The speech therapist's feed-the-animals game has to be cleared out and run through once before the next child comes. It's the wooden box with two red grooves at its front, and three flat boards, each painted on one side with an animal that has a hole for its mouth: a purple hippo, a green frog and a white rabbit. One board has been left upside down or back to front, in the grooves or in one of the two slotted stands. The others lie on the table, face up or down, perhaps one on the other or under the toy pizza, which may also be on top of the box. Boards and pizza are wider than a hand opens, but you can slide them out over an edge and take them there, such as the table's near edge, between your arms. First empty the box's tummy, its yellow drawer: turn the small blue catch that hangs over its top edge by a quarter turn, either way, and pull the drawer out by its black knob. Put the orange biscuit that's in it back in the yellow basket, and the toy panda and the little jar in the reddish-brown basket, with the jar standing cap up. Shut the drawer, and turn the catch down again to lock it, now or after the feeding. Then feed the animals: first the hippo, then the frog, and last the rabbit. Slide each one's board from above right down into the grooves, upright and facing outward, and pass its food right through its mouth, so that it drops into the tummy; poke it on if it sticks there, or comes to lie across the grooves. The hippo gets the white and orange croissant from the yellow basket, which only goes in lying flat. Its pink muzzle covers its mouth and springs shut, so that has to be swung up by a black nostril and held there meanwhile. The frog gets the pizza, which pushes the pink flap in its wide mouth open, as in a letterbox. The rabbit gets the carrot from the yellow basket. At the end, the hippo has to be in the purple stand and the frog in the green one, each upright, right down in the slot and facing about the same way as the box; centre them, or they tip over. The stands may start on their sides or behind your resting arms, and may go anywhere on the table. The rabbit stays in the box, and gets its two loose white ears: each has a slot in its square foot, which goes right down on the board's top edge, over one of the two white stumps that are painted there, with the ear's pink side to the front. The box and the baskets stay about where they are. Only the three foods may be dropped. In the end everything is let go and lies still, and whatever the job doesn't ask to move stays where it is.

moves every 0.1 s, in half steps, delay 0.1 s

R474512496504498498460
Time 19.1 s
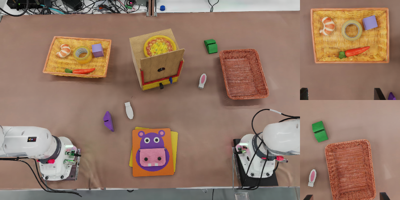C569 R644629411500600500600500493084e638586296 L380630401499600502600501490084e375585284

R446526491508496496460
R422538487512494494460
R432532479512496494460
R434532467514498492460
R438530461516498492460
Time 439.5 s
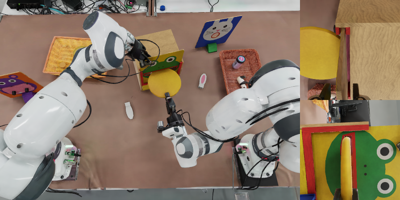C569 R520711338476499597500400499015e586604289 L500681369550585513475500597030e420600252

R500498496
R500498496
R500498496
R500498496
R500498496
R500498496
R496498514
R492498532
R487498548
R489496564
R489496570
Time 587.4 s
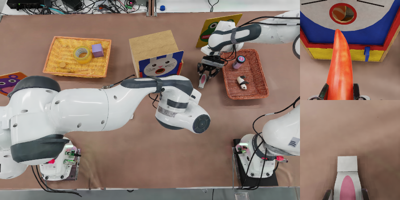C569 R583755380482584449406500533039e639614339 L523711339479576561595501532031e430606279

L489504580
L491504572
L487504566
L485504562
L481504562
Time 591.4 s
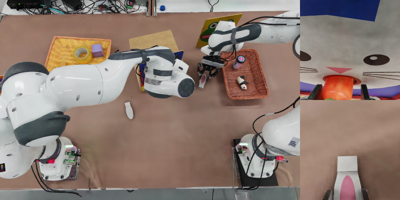C569 R583755380482584449406500533039e639614339 L514710367480577561595500532052e426605288

hold
hold
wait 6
L508476482
L514454464502500500500
L513440448512508502500
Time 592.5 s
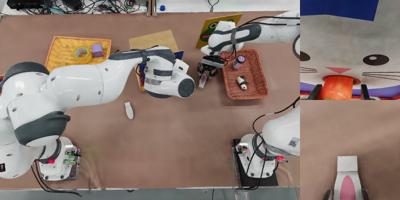C569 R583755380482584449406500533039e639614339 L514709367480577561595500532052e426604287

L503432434520516506500
L487440436530522506500
L471454442534526508500
L461472458522518506500
L452480467520518506500
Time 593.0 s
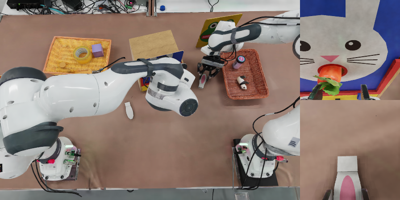C569 R583755380482584449406500533039e639614339 L519701358487565575598497519052e425602282

L454478477520516506500
L456478479520518506500
L460480472520518504500
L462480470520520504500
L462478470520520504500
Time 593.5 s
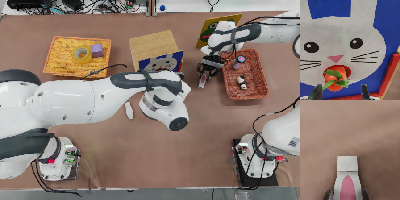C569 R583755380482584449406500533039e639614339 L517700357493555584600499509052e422599279

L462480474516516504500
L464482480510510502460
L466482486504504502460
L468482490502502502460
L472482492502500502463
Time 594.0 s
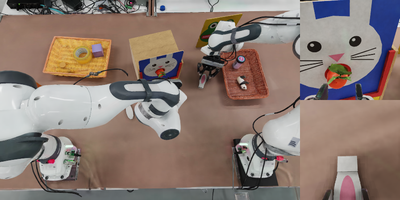C569 R583755380482584449406500533039e639614339 L516699354499548588600500502023e419598277

L472482490502502502477
L474486490502502502489
L480490490
L488494494
L496498500
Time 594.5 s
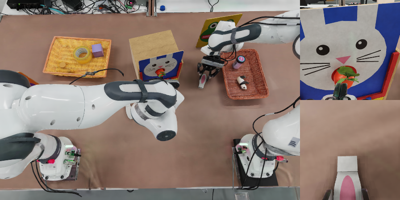C569 R583755380482584449406500533039e639614339 L512697353499547588600501501000e417596276

hold
L504504504
L506504502
L506504502
L506504502
L506504502
L506504502
L506504502
L506504502
L506504502
L506504502
L506504502
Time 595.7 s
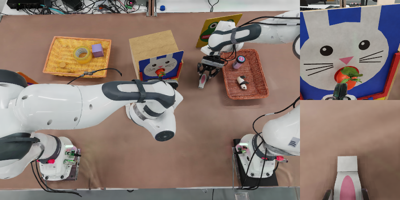C569 R583755380482584449406500533039e639614339 L511697353499547588600501501000e416595276

L506502502
L506500502
L506498500
L504498500
hold
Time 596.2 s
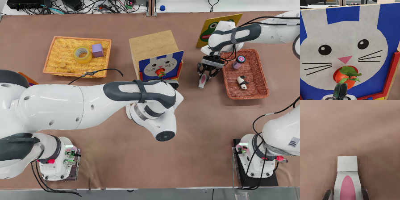C569 R583755380482584449406500533039e639614339 L512697353499547588600500501000e417596276

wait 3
L500514518
L500526538498498500500
L499534552
L503540560
L505538554
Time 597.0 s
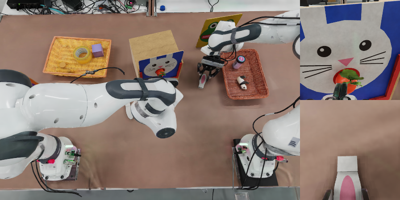C569 R583755380482584449406500533039e639615339 L512699357498547588600501502000e418597277

L507534544
L508528536
L508526532
L508524532
L506524532
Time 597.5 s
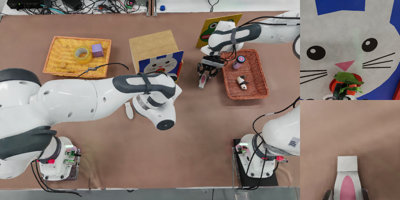C569 R583755380482584449406500533039e639615339 L511705366497547588600502503000e423600280

L506522534
L506522536
L506522534
L506520530
L506518526
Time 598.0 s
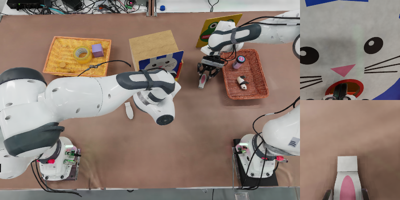C569 R583755380482584449406500533039e639615339 L511709371497547588600502503000e425602282

L506512518
L506510518
L506510518
L506510520
L506512520
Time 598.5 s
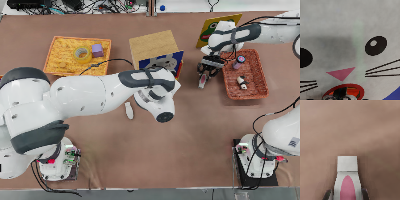C569 R583755380482584449406500533039e639615339 L511711374497547588600502503000e427604283

L506510516
L506508510
L504504506
L504504504
L502502504
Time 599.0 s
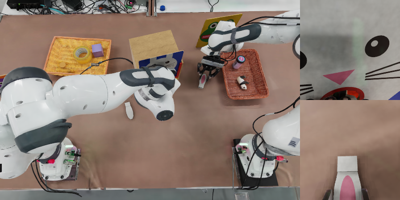C569 R583755380482584449406500533039e639615339 L512712376498547588600501502000e427605284

hold
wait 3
L498488482
L498478464
L499468444
L499458426
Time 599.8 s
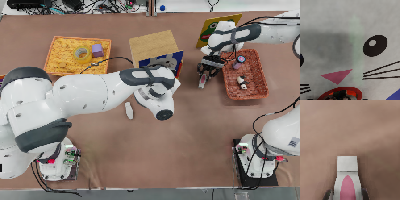C569 R583755380482584449406500533039e639615339 L513712375499548588600500501000e427604283

L493442408
L483432394
L475424386
L467422386498494504500
L461442414496496506500
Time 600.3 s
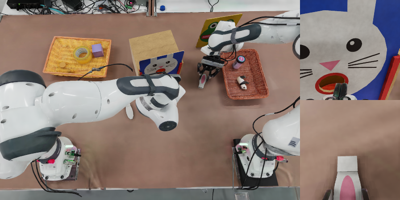C569 R583755380482584449406500533039e639615339 L518702361501546589600497500000e423601279

L459464441496496508500
L456484467494496508500
L456496479494494510500
L460498482496496510500
L462496482496496510500
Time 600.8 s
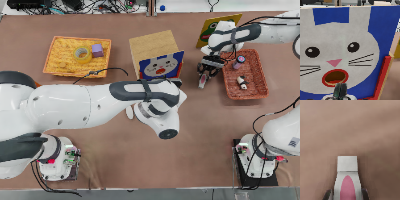C569 R583755380482584449406500533039e639615339 L517698356501546589600497500000e419598277

L470494482496498506500
L480490482
L488492488
L496494492
hold
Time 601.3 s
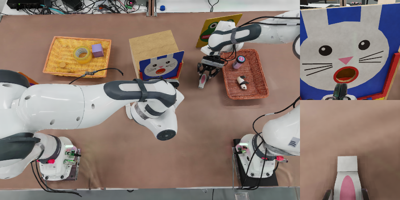C569 R583755380482584449406500533039e639615339 L512697353499548588600500502000e417596277

L504504500
L504504502
L504504504
L506504504
L506504504
L506504504
L506504504
L506504504
L506504504
R500476502 L494526486498496500540
R500452502 L484546466496494498540
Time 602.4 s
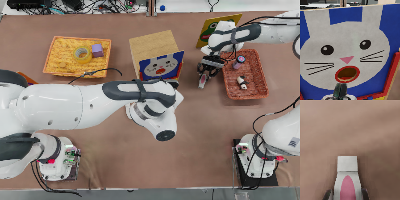C569 R583755380482584449406500533039e639614339 L512697353498548588600500502000e416595276

R500430500 L477560452492492498540
R498406498500500498490 L469570440494492496540
R498386494502498496490 L461570438494492496534
R498376490504498496490 L459566439494490496523
R496368492508496492490 L455564441496490496511
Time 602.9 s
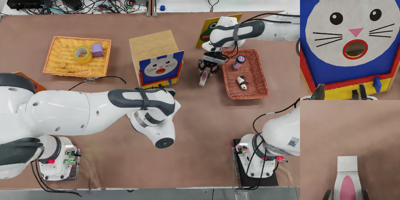C569 R584746383483585450405500532039e639611336 L507710343495552585600501506057e419597274

R494366492514494488490 L455560445496490496500
R492366490516494486490 L455560445498490496500
R494392484514494488490 L462544460500492496500
R496394482516492484490 L460542460500492498500
R498396484518490482490 L457546457500490498500
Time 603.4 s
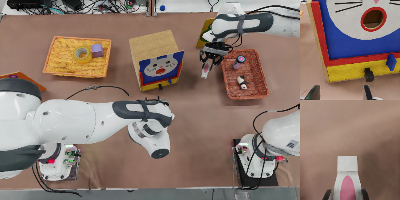C569 R582729386488589456405502530039e637603327 L501720335491554584599500510058e421599272

R496390486522490480490 L451552451500488498500
R496406482518492484490 L458540461502492498500
R494400484520490484490 L456542461504492498500
R494396484522490484490 L450542459504490498500
R492388488526488482490 L443548455504488498500
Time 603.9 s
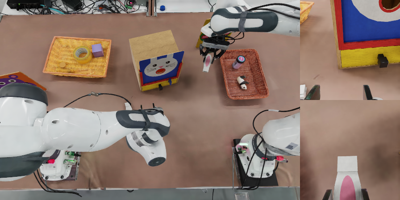C569 R580715389498594466404507526039e633596318 L494728328487554583599501515058e424601270

R494404482522492484490 L452536463502492498500
R490400484524490484490 L448538463504492498500
R486398486526490484490 L442538463504490498500
R484390488528488484490 L435542457506490498500
R486410484522492488490 L448532467504492498500
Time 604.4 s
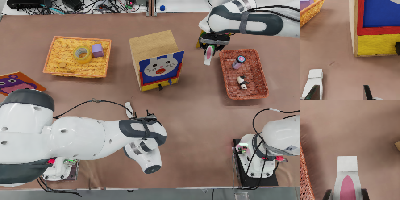C569 R578701392507598481403511521039e630591308 L485736321482553583598501520058e426603267

R482406486524490488490 L444534465506492498500
R478404490526490488490 L436536463506490498500
R474400492530488488490 L428538461508490498500
R464392492534488488490 L444528469506492498500
R456388491538486490490 L466516482504496498500
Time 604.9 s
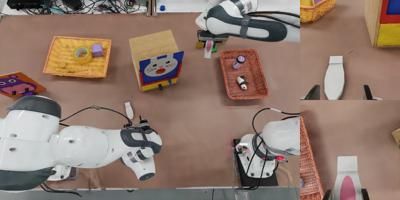C569 R574686395515599499403515517039e627588298 L474744313477550584597502526058e429605264

R458396491538486492490 L482504494e496500476
R454398487538486494490 L490496500e492498476
R452400485540484494490 L494494500
R458410481536486496490 L494500498
R454412475538484498490 L494504496
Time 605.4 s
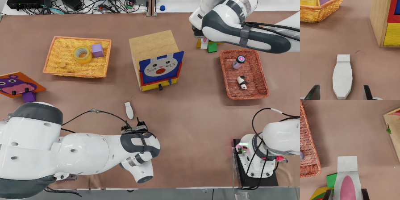C569 R565672398517596521402515511039e625586290 L473744313476548584596501527058e429606260

R452412471540484500490 L494504500
R458420467538486500490 L494500502
R454422459538484500490 L498498500e494498480
R453422455540484502490 L500496498e492500476
R457430455536484502490 L502494496
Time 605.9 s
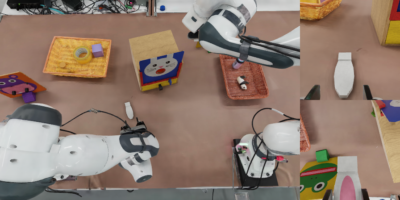C569 R553659398512590542401512504039e624585280 L472745313476549584596500527058e429606259

R455436447538484504490 L502496496
R451440441540482506490
R461450446536484504490
R461460438538484506490 L498500506e498502484
R457464431540482508490 L500500504e498504480
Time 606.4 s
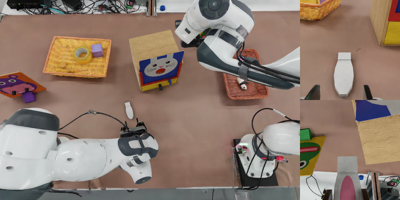C569 R540651393502580560401507493039e623585269 L472745312477549584596500527058e428606256

R467470438534486508490
R467478430534484510490
R467480428536484510490 L500504496
R471482432534484510490 L500504500
R481494436532488510490 L500504502e500508478
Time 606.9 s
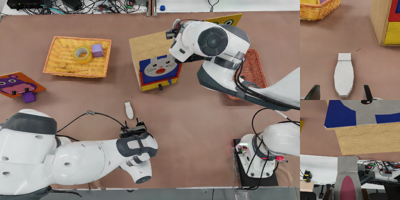C569 R527650384487568572402502480039e622587260 L472744312477549584596500526058e427606254

R493496448528492508490 L500504504e500510474
R502498460526494506490e489528416 L502502502
R508496468524496506490e487528424
R514488478520500504490
R520488486516502504490
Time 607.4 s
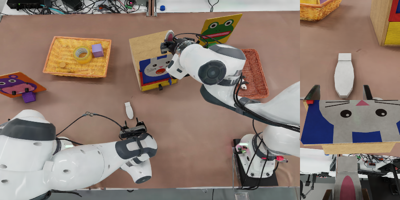C569 R520654375477559577404500472039e621589253 L472744312477549584596500526058e427607251

R522486492514504502490 Le498506480
R524488494512504502490 L504500502e498506478
R524490494512504502490 L504498502
R524490494512504502490
R524492494512504502490
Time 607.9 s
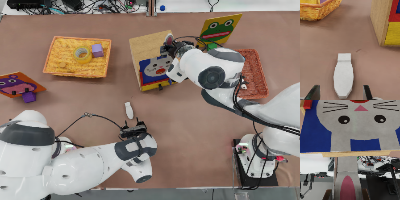C569 R520658374476559577404499471039e619589252 L472744312477549584596500527058e426607248

R524486494514506502490 Le498506480
R524480496514506502490 Le498506482
R524476494514506500490
R524476494512506500490
R524476494512506500490 L496502498
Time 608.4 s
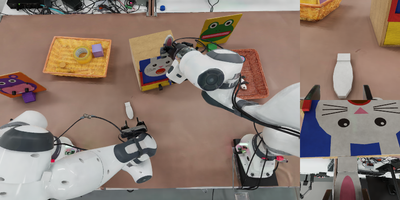C569 R520659374476558578404499471039e618590251 L472744313477549584596500526058e426608246

R524476494512506500490
R522476494512504500490
R520476494510504500490
R514476496508502500490
R506476498506502502490
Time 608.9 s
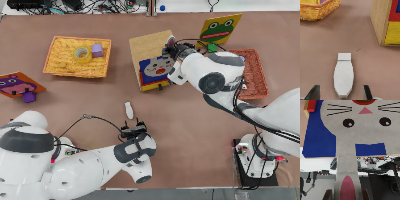C569 R523659374478556580404501473039e617591247 L472745313477549584596500527058e426608246

R498478498
R494486500
R494494500
R494500500
R496502500
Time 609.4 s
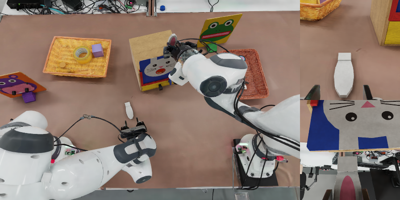C569 R523656374478553582403500474039e617592244 L472745312477549584596500527058e426608246

R494502500
R494504500
R494504498
R494504498
R494504498
R494504498
R494504500
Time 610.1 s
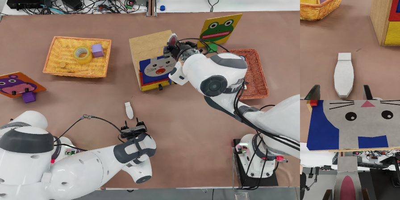C569 R523656374478553582404500474039e617592244 L472745313477549584596500527058e426608246

R496504500
R496504500
R496504500
R498508500
R498514498498500498490
R500516498498500496490
R500514496
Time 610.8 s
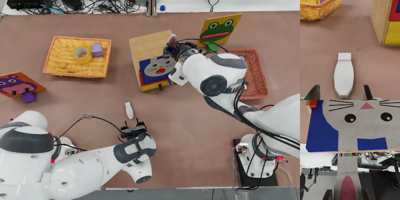C569 R523657374478554581404500473039e617592245 L472745313477549584596500527058e426608246

R500512498
R502508498
R502506498
R502506498
R502506498
R504506500
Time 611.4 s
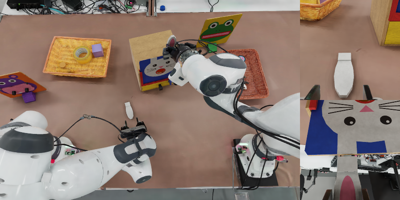C569 R522658373477555580404501472039e617592245 L472745313477549584596500527058e426608246

R504504502
R504502502
R504500504
R502500504
R502498504
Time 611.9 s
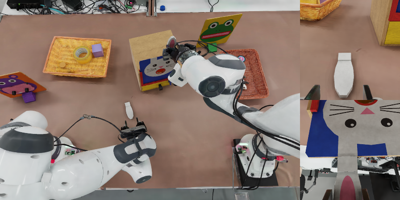C569 R523659373478555581404502473039e617592245 L472745313477549584596500527058e426608246

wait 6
R498502500
R498508500
R498512500
R498514500
R498514500
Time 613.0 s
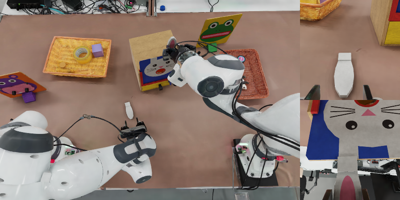C569 R523660373480556581403502474039e616592245 L472745312477549584596500527058e426608246

R498514500504500502490
R498508498
hold
R502496500
R502492500
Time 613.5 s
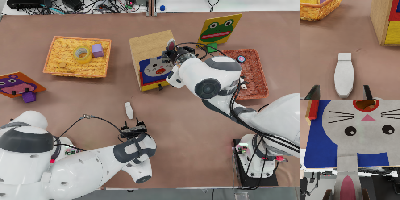C569 R522663373480556580403501475039e614593245 L472745312477549584596500527058e426608246

R502492500
R504494500
R506494500
R506496498
R508496498
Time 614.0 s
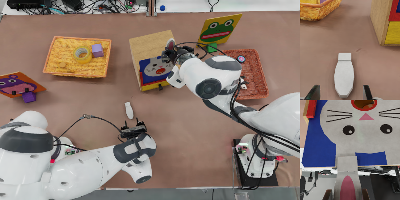C569 R522663373479555581404501474039e614593245 L472745312477549584596500527058e426608246

R506496498
R506496500
hold
hold
hold
